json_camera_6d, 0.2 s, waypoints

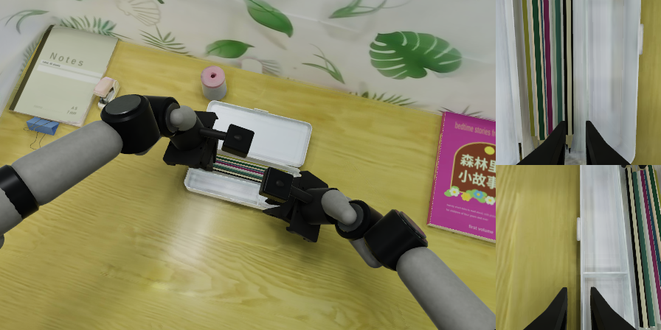R 40 74 788, -69 8 72, 26 -90 35, 16. L -71 -3 815, 28 49 83, -28 86 -42, 14. Camera 804, 0 -35 -94
{"right": {"position": [0.040, 0.074, 0.788], "rotation": [-0.682, -0.423, -0.597, 0.257, -0.902, 0.346], "gripper": 0.016}, "left": {"position": [-0.071, -0.003, 0.815], "rotation": [0.921, 0.110, -0.374, -0.275, 0.863, -0.423], "gripper": 0.014}}

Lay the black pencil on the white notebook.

{"right": {"position": [0.040, 0.074, 0.788], "rotation": [-0.682, -0.422, -0.597, 0.258, -0.903, 0.345], "gripper": 0.017}, "left": {"position": [-0.068, -0.002, 0.819], "rotation": [0.919, 0.115, -0.377, -0.278, 0.867, -0.414], "gripper": 0.015}}
